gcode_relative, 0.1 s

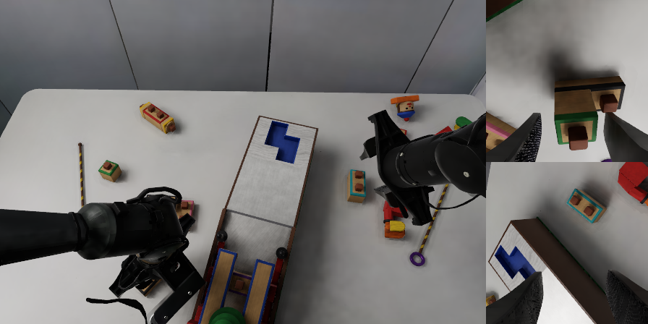R 285 -205 197, 48 9 -87, -80 -37 -48, 50. L 187 163 49, 16 22 -96, -79 62 1, 49. Camera -35 5 665, 58 1 -81, 1 -100 0

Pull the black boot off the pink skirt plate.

T1 G91 G1 X0.0 Y0.0 Z0.0 A0.0 B0.0 C0.0 S49.4
T2 G91 G1 X0.6 Y-1.1 Z11.6 A-0.9 B-0.4 C4.1 S49.6
